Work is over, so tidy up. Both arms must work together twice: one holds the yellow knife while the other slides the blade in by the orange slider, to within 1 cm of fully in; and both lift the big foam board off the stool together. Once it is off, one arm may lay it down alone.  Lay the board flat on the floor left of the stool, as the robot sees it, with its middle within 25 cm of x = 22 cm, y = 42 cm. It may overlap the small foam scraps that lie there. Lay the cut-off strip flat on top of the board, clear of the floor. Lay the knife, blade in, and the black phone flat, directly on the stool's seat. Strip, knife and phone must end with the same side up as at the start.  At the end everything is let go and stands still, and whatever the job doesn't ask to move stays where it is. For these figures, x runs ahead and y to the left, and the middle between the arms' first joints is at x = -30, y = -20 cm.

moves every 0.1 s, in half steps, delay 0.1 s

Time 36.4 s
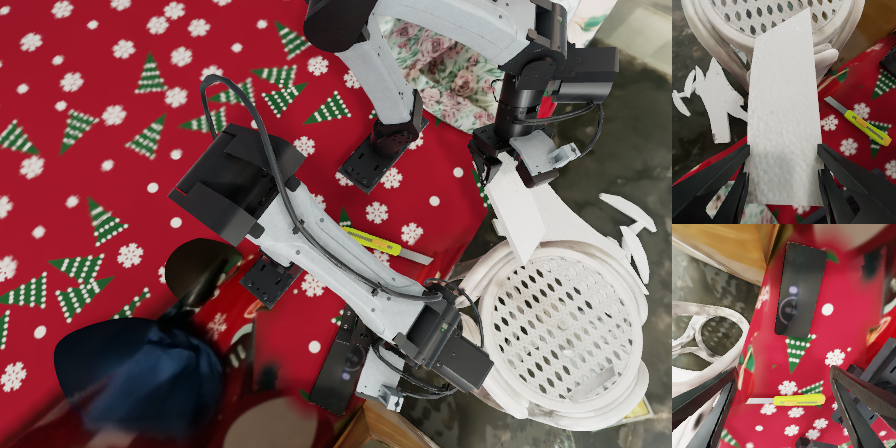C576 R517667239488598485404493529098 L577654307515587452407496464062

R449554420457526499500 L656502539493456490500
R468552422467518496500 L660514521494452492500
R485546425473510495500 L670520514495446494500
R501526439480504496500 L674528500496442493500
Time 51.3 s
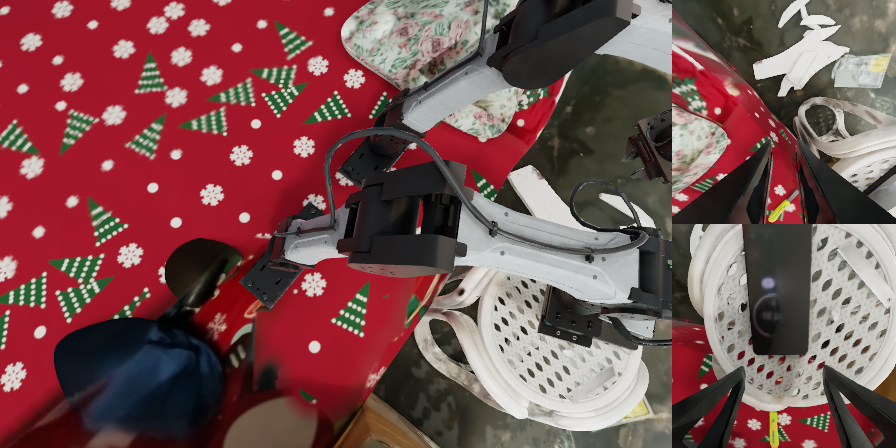C576 R588653255521597493469500405081 L629649309514599505527501404027

R358484573509506522494
R358484573509506522491
R359484575510508524494
R357490576510508524491
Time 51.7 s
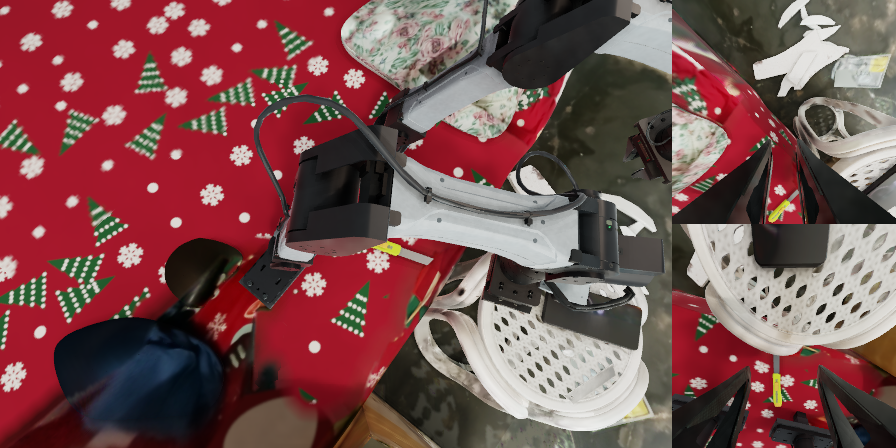C576 R565653265509600496468499405070 L629649309514599505527501404027

R358498573511508526494
R368524566513508527493
R380546560513508527495
R410574549512508523500
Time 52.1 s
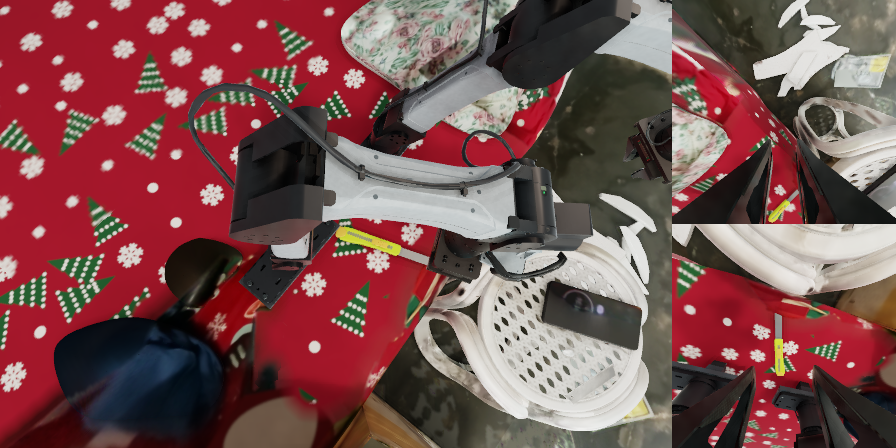C576 R544655275495600500468498405060 L629649309514599505527501404027

R437592540510508520500
R476600528510506511500
R499604521509506504500
R513596516507504501500
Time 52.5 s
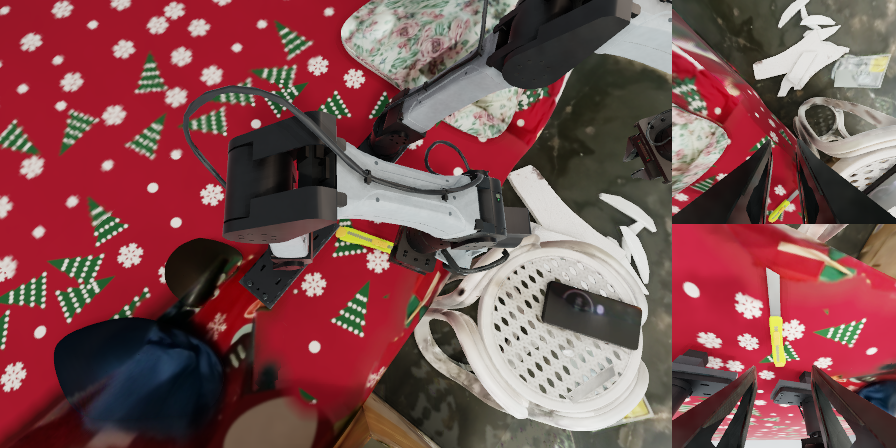C576 R531670279481598504466497406058 L629649309514599505527501404027

R515582513506504499500
R519546511504504496500
R518522509504504494500
R512504510504504494500
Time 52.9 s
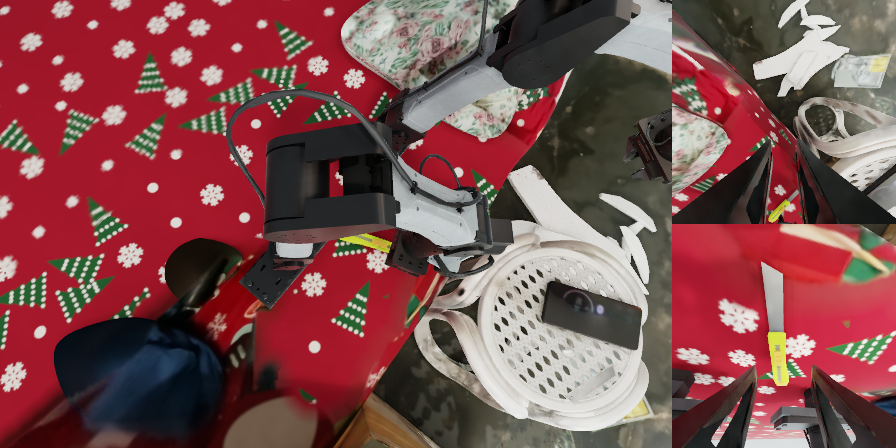C576 R532682280479598505466498406058 L629649309514599505527501404027

R504500509
R497500508
R496498509
R496498506
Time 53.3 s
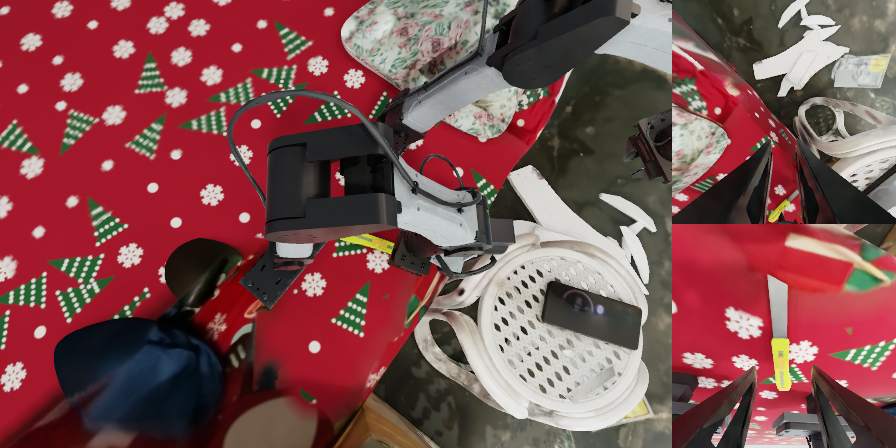C576 R533683280481598506465499406058 L629649309514599505527501404027

R498498505
R497498504
R496498502
hold
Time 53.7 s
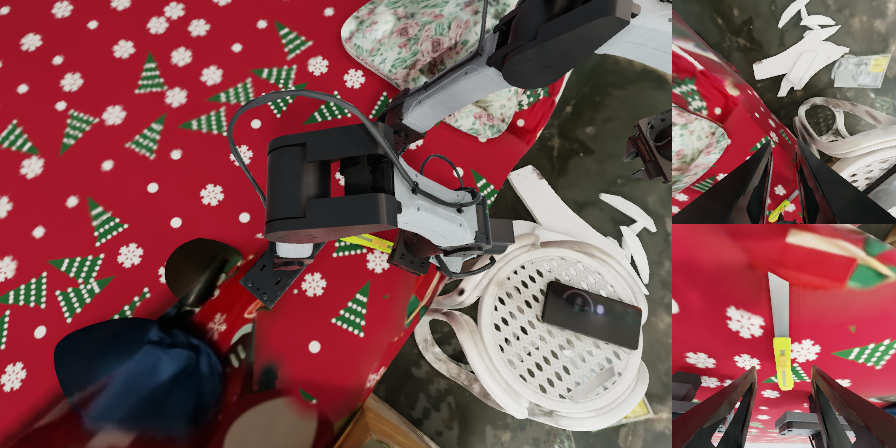C576 R533683281481598507464500407058 L629649309514599505527501404027

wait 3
R499516503
R498536505
R500554504
R505564502
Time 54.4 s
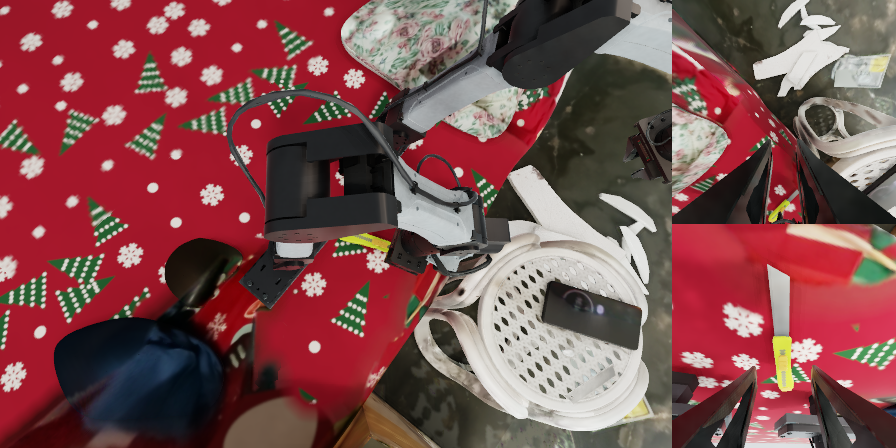C576 R531685281480598507464500407058 L629649309514599505527501404027

R510556502
R513546500
R516536501
R513536500
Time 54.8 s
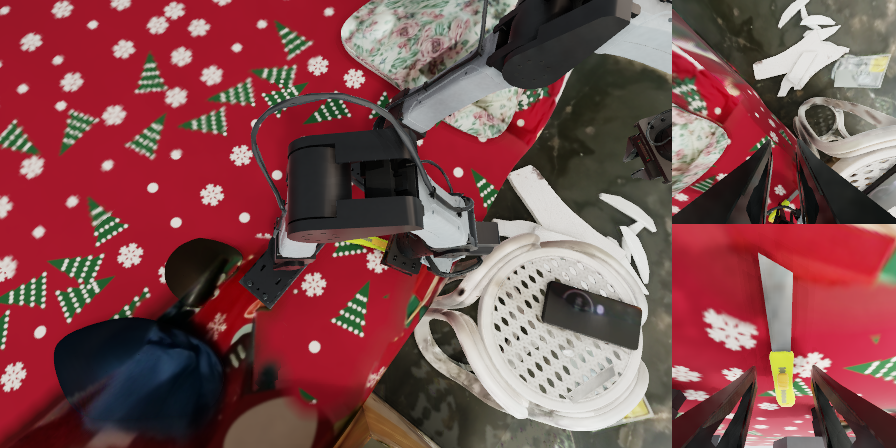C576 R531692282480598507464499407058 L629649309514599505527501404027

R509528500
R506520499
R504514500
R504512500
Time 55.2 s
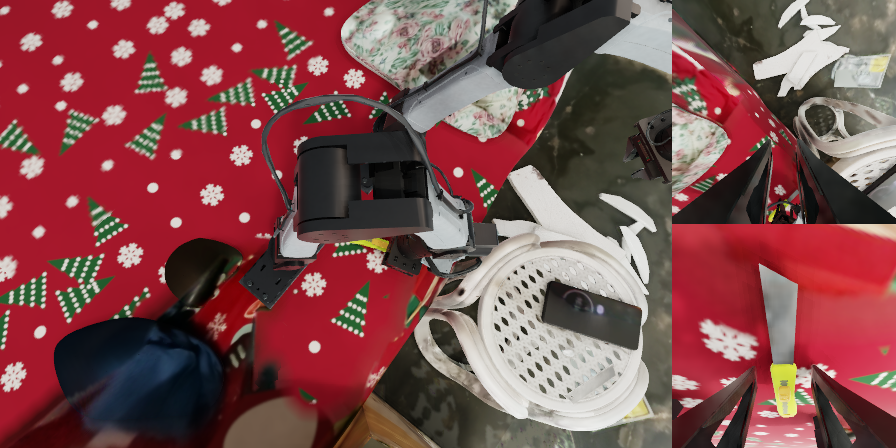C576 R532694282481598507464500407058 L629649309514599505527501404027

R504512500500500500460
R503512501501500502460
R503512501501500502461
R503512501501500502476
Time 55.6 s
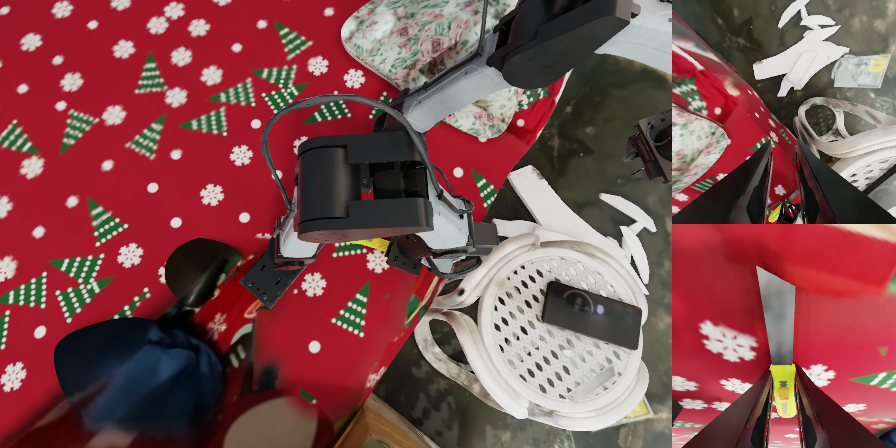C576 R532694281481598507464499407025 L629649309514599505527501404027

R503512501500500500477
R503512501500500500477
R503496501500510500490
R503480501500518500490
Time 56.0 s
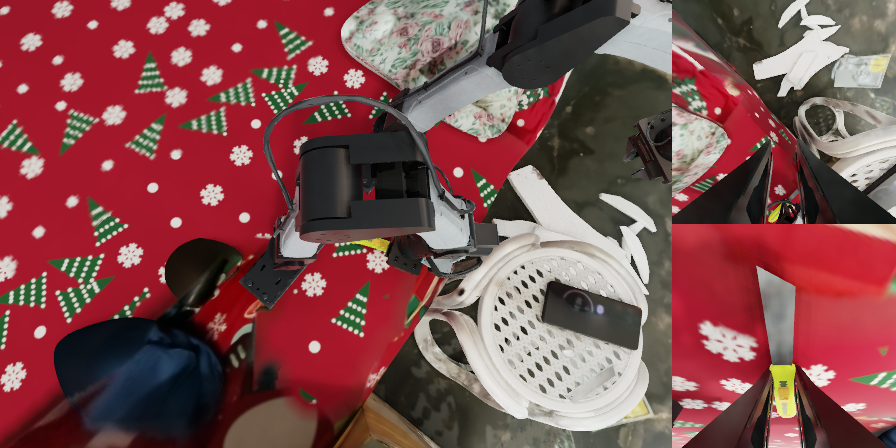C576 R532695282480598507464499407025 L629649309514599505527501404027

R504474503500544500490
R504468503502566499490
R499438503502558499490
R494410501500544500490
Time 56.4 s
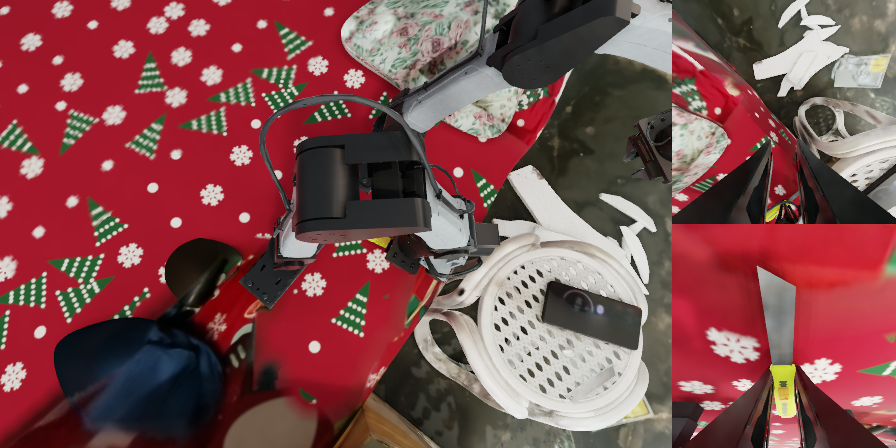C576 R533693283482598510448500414025 L629649309514599505527501404027

R486398503499526503490
R487396502500516504490
R485428501501508506490
R481456498499506507490
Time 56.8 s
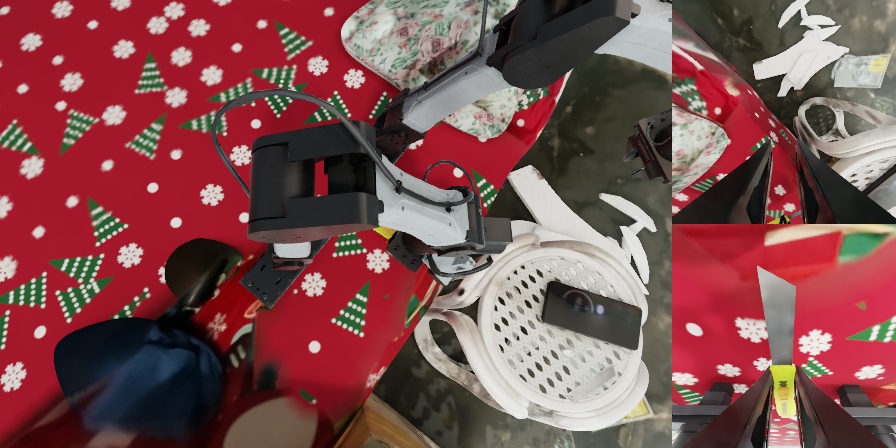C576 R534680283487598513437502422025 L629649309514599505527501404027

R480476496499504507490
R488480495
R496480496
R497482495
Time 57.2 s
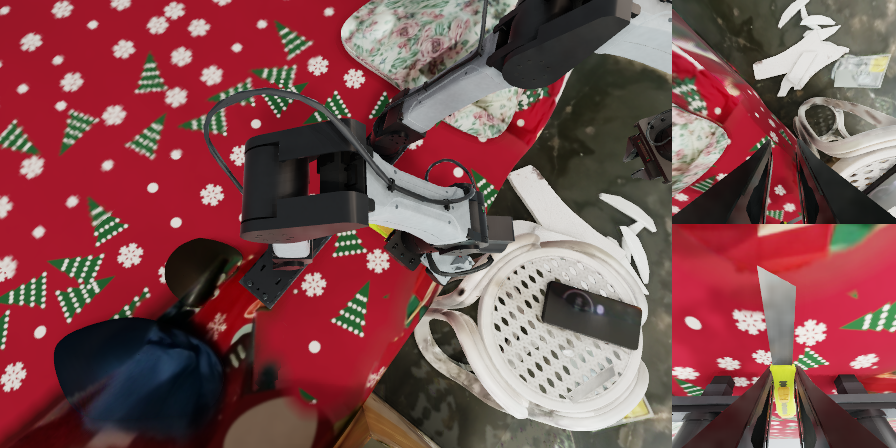C576 R531678283483598513436499423025 L629649309514599505527501404027

R500482496
R503488496
R504494498
hold
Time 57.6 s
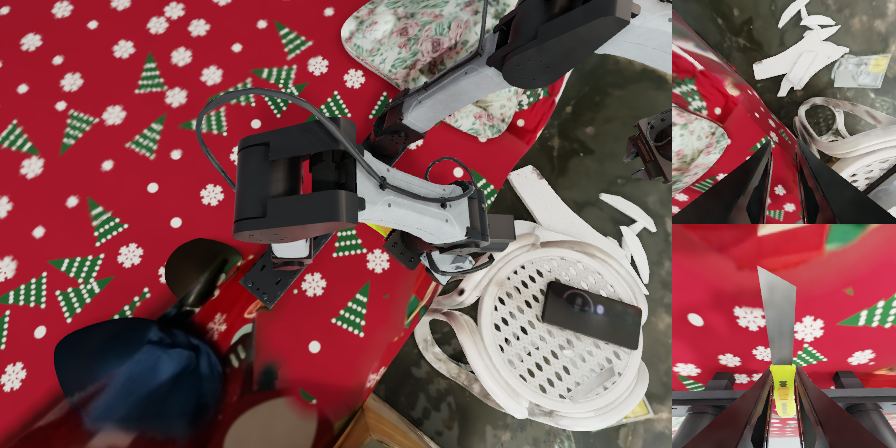C576 R531676283484598513436500423024 L629649309514599505527501404027

hold
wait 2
R502484495500514500490 L485498483497496504500
R504466491500528500490 L470498466495490507500
R506438486500550500490 L450496444490484512500
